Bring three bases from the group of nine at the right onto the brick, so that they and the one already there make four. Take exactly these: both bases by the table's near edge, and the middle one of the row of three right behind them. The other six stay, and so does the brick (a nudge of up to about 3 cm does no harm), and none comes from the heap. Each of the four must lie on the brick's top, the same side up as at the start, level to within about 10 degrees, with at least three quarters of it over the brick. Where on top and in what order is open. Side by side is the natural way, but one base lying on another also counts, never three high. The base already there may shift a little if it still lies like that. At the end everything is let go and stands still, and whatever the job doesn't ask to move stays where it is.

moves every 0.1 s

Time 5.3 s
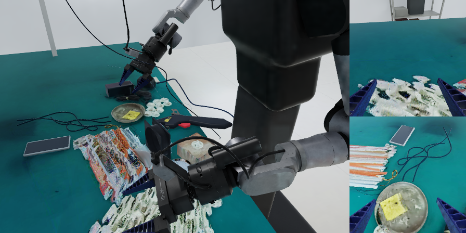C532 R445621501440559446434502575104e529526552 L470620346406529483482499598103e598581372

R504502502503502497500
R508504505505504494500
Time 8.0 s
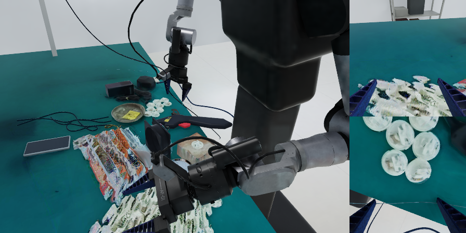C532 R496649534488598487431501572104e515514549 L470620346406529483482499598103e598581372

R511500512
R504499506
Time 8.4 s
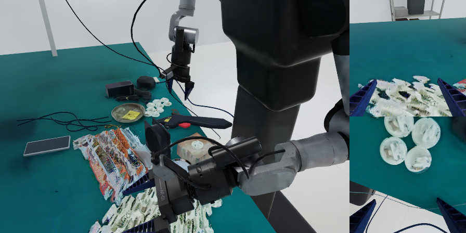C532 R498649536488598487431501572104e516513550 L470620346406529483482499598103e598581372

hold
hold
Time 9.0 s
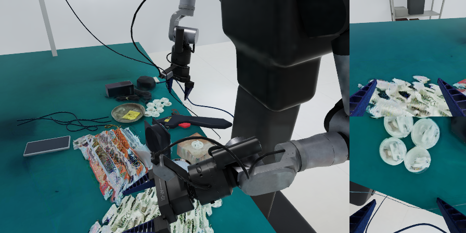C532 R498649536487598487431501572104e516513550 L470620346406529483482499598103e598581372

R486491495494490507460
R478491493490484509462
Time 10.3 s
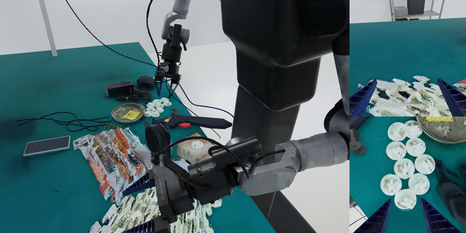C532 R483646528482587453406500535052e513518549 L470620346406529483482499598103e598581372

R501504500
R501504500
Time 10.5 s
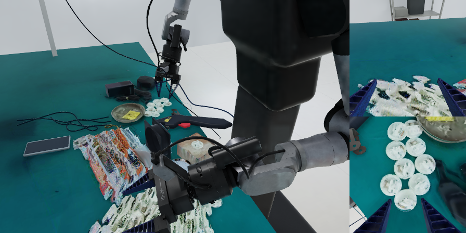C532 R483647528482586453407500536052e513519549 L470620346406529483482499598103e598581372

R501504500
R501504501
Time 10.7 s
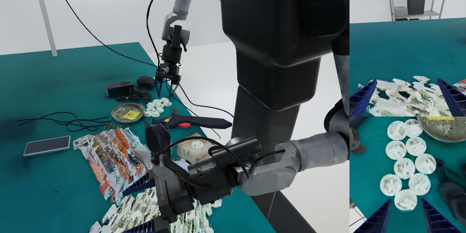C532 R483647528482586453407500536052e513520549 L470620346406529483482499598103e598581372

R501503501
R500503500
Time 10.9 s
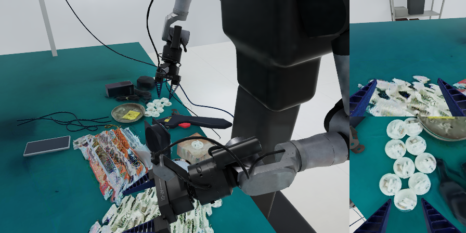C532 R483648528482587453407500536052e513520549 L470620346406529483482499598103e598581372

R500504500
R500504500
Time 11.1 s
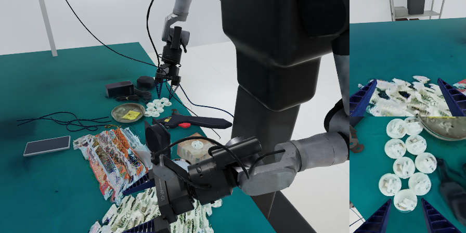C532 R483648528482587453407500536052e513521548 L470620346406529483482499598103e598581372

R501503500
R501503499
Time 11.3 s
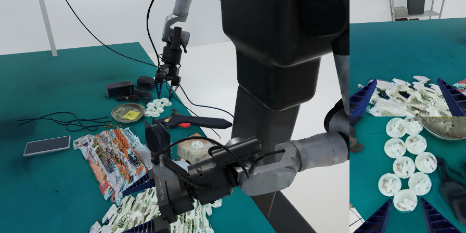C532 R483649528482587453407500536052e513521548 L470620346406529483482499598103e598581372

R501503500
R501502500
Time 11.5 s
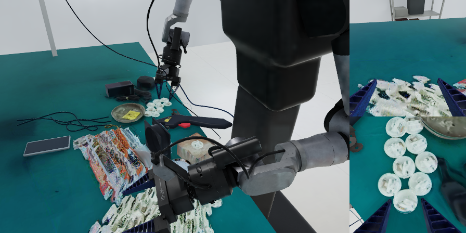C532 R483649528482587453407500536052e513522548 L470620346406529483482499598103e598581372

hold
hold
hold
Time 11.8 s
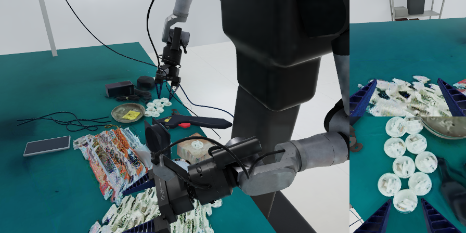C532 R483649528482587453407500536052e513522548 L470620346406529483482499598103e598581372

R500501500499499499478
R500502500500499500478
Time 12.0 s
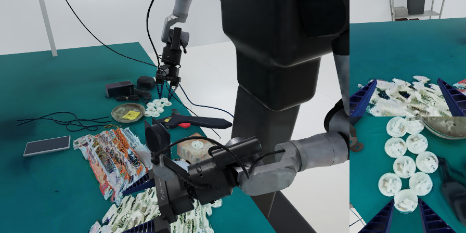C532 R483649528483586453406500535040e513522548 L470620346406529483482499598103e598581372

R500502500500500500489
R501501500500501499494
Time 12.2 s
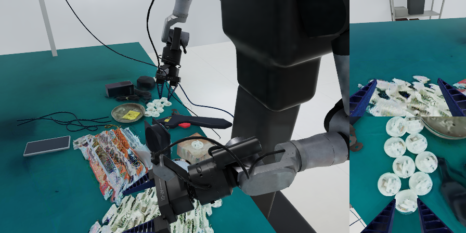C532 R483649528482586453406500535037e513522548 L470620346406529483482499598103e598581372

R501501500500500500493
R501501500500500500493
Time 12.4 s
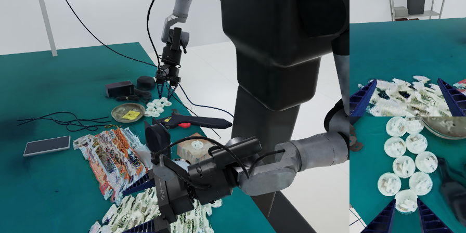C532 R483649528482586453406500535037e513522548 L470620346406529483482499598103e598581372

R501501500500500499504
hold
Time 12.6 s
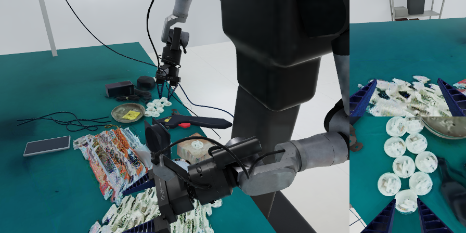C532 R483649528483586453406500535037e513522548 L470620346406529483482499598103e598581372

R501501499500500500490
hold
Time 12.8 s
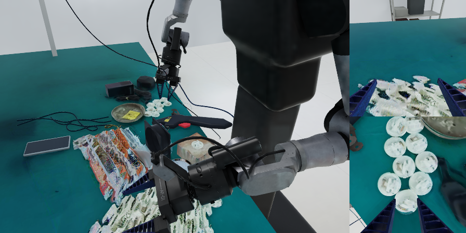C532 R483649528482586453406500535037e513522548 L470620346406529483482499598103e598581372

R501501500500500500504
hold
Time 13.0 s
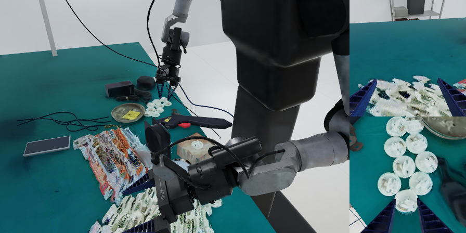C532 R483649528482586453406500535037e513522548 L470620346406529483482499598103e598581372

hold
R501493499
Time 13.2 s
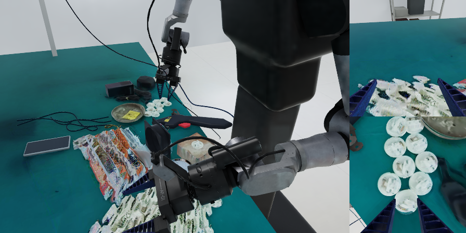C532 R483649528482586453406500535037e513521548 L470620346406529483482499598103e598581372

R502484498
R505465490498494500500
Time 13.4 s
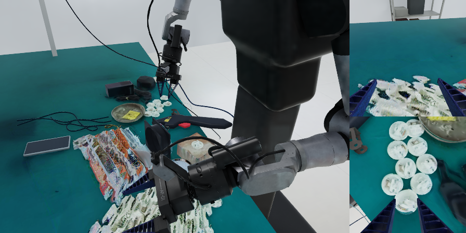C532 R483647528482587453406500535037e513519549 L470620346406529483482499598103e598581372

R509452480497488500500
R516452468496483501500
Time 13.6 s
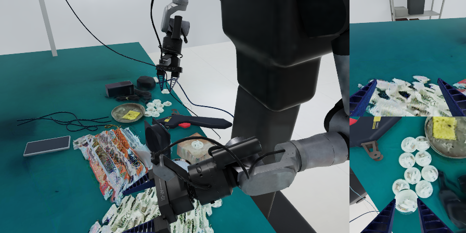C532 R485637525486586451404500527037e513510548 L470620346406529483482499598103e598581372

R522456459495480501500
R529463453494481500500
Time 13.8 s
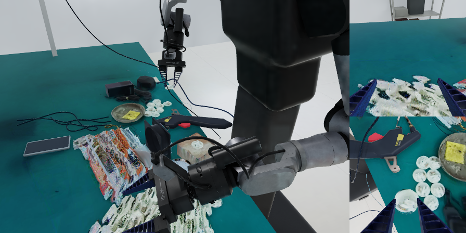C532 R492626514495584445400500509037e513500547 L470620346406529483482499598103e598581372

R531469452494482500490
R534477449494488499504
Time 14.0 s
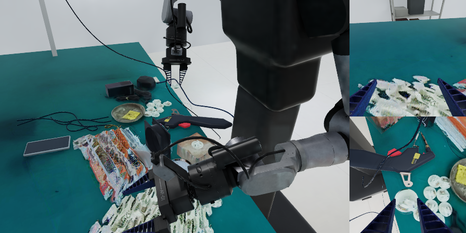C532 R498620504502581442400500497037e513495546 L470620346406529483482499598103e598581372

R535483449494493499500
R535491446495497499490
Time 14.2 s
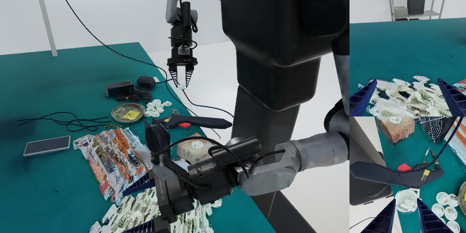C532 R505618494504579439400499493037e513494545 L470620346406529483482499598103e598581372

R532498445496499499490
R524503439497499499504
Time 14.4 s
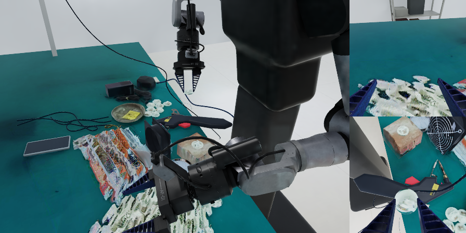C532 R512618483505579438400500492037e513497546 L470620346406529483482499598103e598581372

R516506438
R507507439501498500500
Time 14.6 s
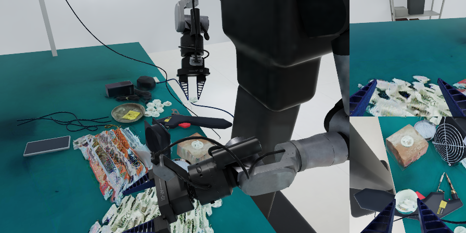C532 R514620471505579439400500492037e512506547 L470620346406529483482499598103e598581372

R503508441502497500500
R501512443502496500500
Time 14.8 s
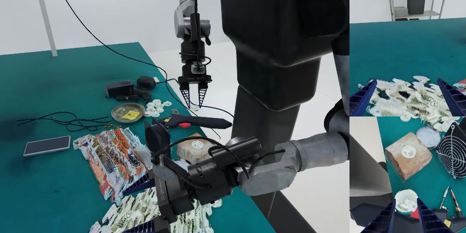C532 R516623459507581441401501489037e508518546 L470620346406529483482499598103e598581372

R498516445504497500500
R495520455505497501500
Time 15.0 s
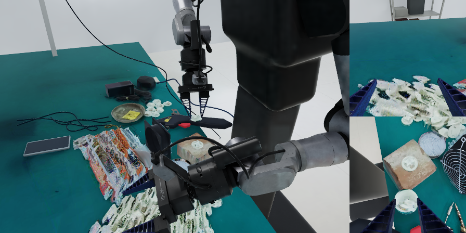C532 R516627448509583445401501487037e504531541 L470620346406529483482499598103e598581372

R494523465505497502500
R495522482505499502500
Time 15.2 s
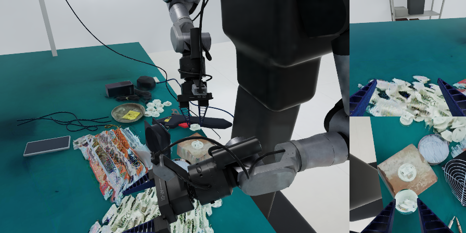C532 R515630443509585447401501485037e501540536 L470620346406529483482499598103e598581372

R497516492504500501500
R498509499
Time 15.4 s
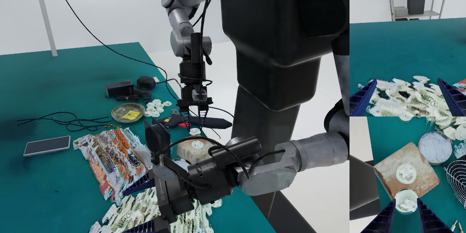C532 R515634442508586450401500484037e500544533 L470620346406529483482499598103e598581372

R498502498
hold
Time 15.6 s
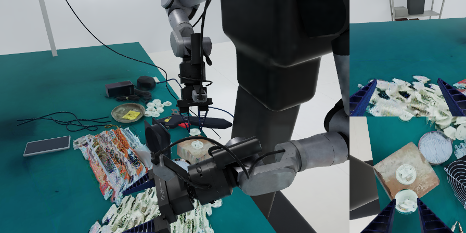C532 R515634441508586450401500484037e500545533 L470620346406529483482499598103e598581372

hold
hold
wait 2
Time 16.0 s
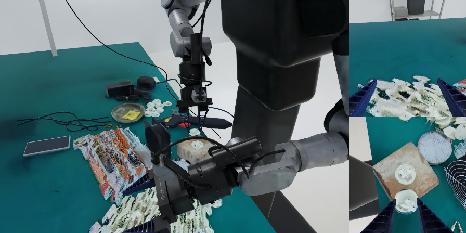C532 R515634441508587451401500485037e500545533 L470620346406529483482499598103e598581372

hold
R501501499
R502502499
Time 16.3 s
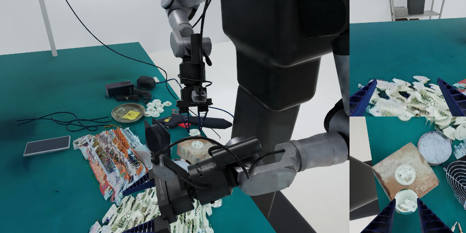C532 R515635441508586450401500485037e500545533 L470620346406529483482499598103e598581372

R503503499
R503503500
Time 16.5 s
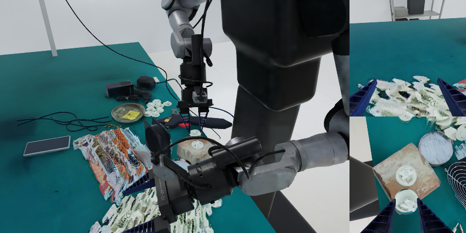C532 R515635441508586450401500485037e500545532 L470620346406529483482499598103e598581372

R503502500
R502503500
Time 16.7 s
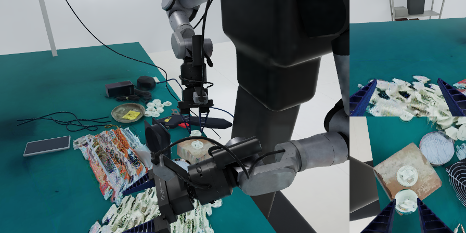C532 R516635440508586450401500485037e501546532 L470620346406529483482499598103e598581372

R502504500
R502504500
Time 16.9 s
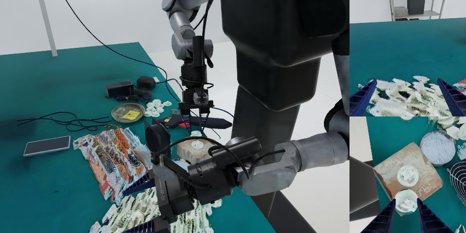C532 R516636440508586450401500485037e501547532 L470620346406529483482499598103e598581372

R502503500
R501503500
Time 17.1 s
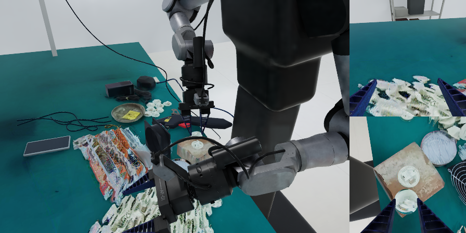C532 R516637440508586450401500485037e501547532 L470620346406529483482499598103e598581372

R500504501
R500503500
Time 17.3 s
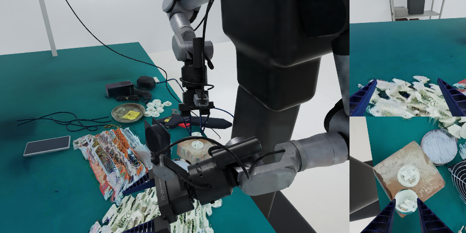C532 R516637440508587450401500485037e501548532 L470620346406529483482499598103e598581372

R500503500
R500503500
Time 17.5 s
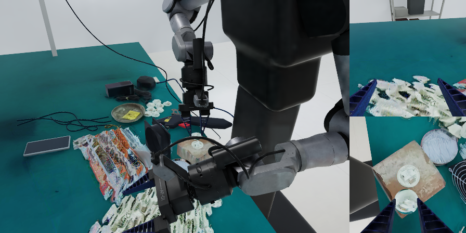C532 R516638440508587450401500485037e501548532 L470620346406529483482499598103e598581372

R500503501
R501503500
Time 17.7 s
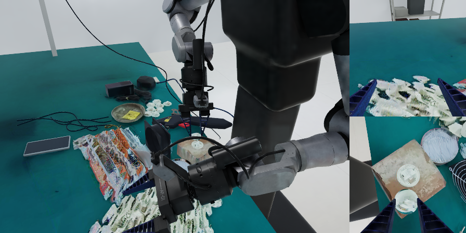C532 R516639440508587450401500485037e501548532 L470620346406529483482499598103e598581372

hold
R500500500
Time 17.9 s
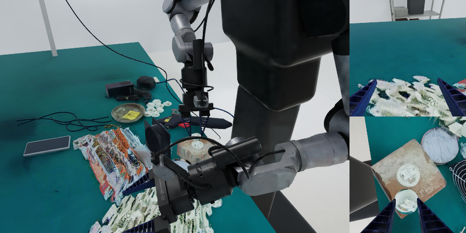C532 R516639440508587450401500485037e502548532 L470620346406529483482499598103e598581372

hold
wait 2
R500500500500500500515
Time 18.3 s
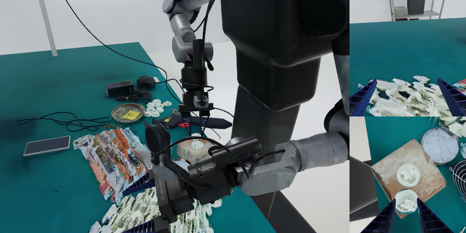C532 R516639440508587450401500485039e502548532 L470620346406529483482499598103e598581372

R500500500500500500515
R500491502499501500509
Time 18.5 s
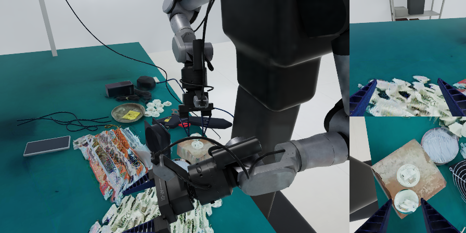C532 R516638441508586450401500485050e502548532 L470620346406529483482499598103e598581372

R500483505498502500500
R499473522496503500500
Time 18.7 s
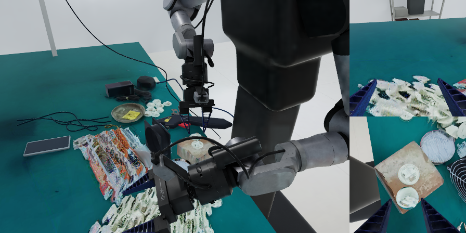C532 R516636441507586449401500486051e502546534 L470620346406529483482499598103e598581372

R499466537494504499500
R498471551495504499500
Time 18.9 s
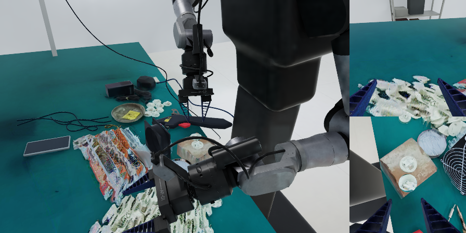C532 R516629449506583445401501489051e505534541 L470620346406529483482499598103e598581372

R498478555496503500500
R497484560
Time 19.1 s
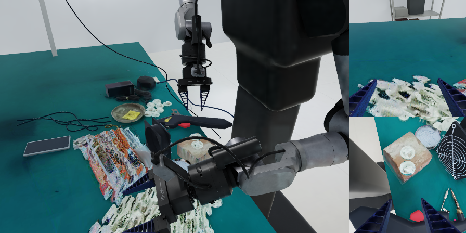C532 R515623463505581441400500491051e510514547 L470620346406529483482499598103e598581372

R497487562500502500500
R493491565504502500500
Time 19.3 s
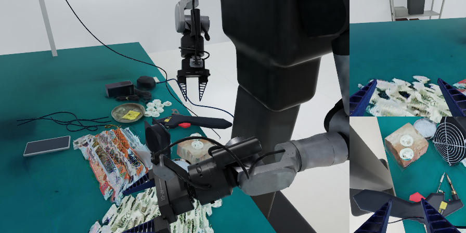C532 R514620472505580441400500493051e512504547 L470620346406529483482499598103e598581372

R491494565506501500500
R480501560509502501500
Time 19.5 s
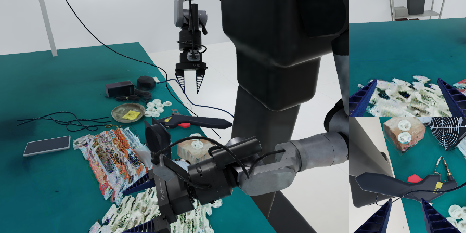C532 R512619485504582443400500493051e513495546 L470620346406529483482499598103e598581372

R472508559511505500500
R466517551507510500500
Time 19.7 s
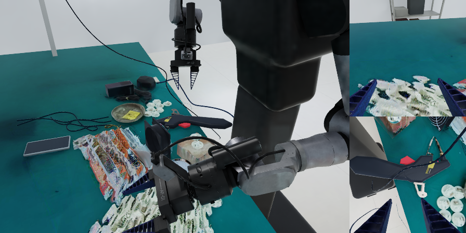C532 R505622500501587451400501500051e513493544 L470620346406529483482499598103e598581372

R463525548504515501500
R464533541500517501500
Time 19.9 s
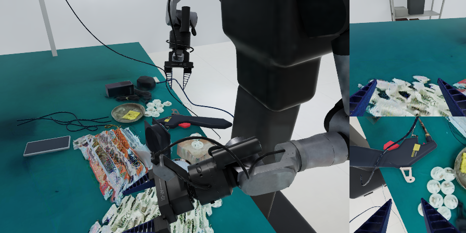C532 R497627509495588452401501512051e513498546 L470620346406529483482499598103e598581372

R466539538498517501500
R475540528499513501500
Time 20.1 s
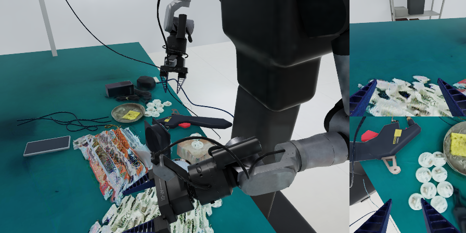C532 R491636515489587452403501523051e514507549 L470620346406529483482499598103e598581372

R482538520500508501500
R491527509499504501500
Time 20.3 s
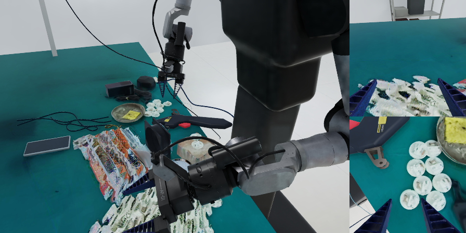C532 R488643518486586451404501528051e515514550 L470620346406529483482499598103e598581372

R496517505
R498508502
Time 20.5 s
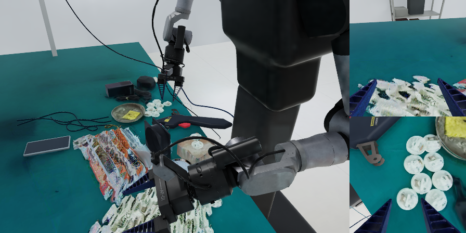C532 R487646519486586451404500529051e516518550 L470620346406529483482499598103e598581372

R499502500
hold
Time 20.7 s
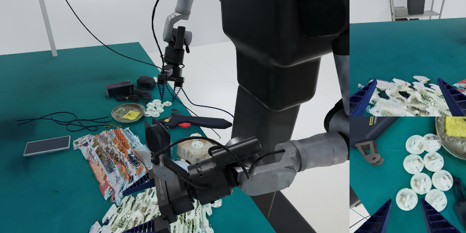C532 R487646519486586451404500529051e516518550 L470620346406529483482499598103e598581372

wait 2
R500501500
R500503500
R500504499
